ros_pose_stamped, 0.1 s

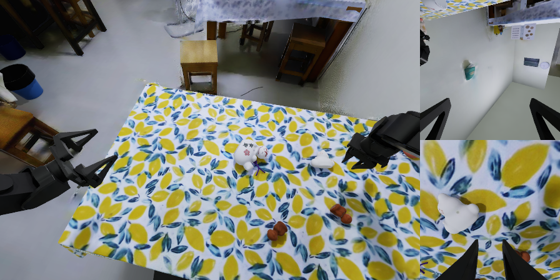R 471 -427 86, -8 7 -99, -68 -73 1, 29. L 449 300 234, 70 -72 -4, 72 69 4, 99. Base. Camera 219 24 646, 52 1 -86, 1 -100 0
right_pose: {position: {x: 0.4715, y: -0.4274, z: 0.0857}, orientation: {x: -0.928, y: 0.368, z: 0.050, w: 0.017}}
right_gripper: {position: 0.0294}
left_pose: {position: {x: 0.4488, y: 0.3002, z: 0.2336}, orientation: {x: 0.294, y: 0.659, z: -0.258, w: 0.642}}
left_gripper: {position: 0.0991}
base: {forward: 0.0000, left: 0.0000, turn_left: 0.000}

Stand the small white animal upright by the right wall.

right_pose: {position: {x: 0.4901, y: -0.4191, z: 0.1086}, orientation: {x: -0.949, y: 0.307, z: 0.065, w: 0.027}}
right_gripper: {position: 0.0712}
left_pose: {position: {x: 0.4489, y: 0.3001, z: 0.2336}, orientation: {x: 0.293, y: 0.660, z: -0.258, w: 0.642}}
left_gripper: {position: 0.0998}
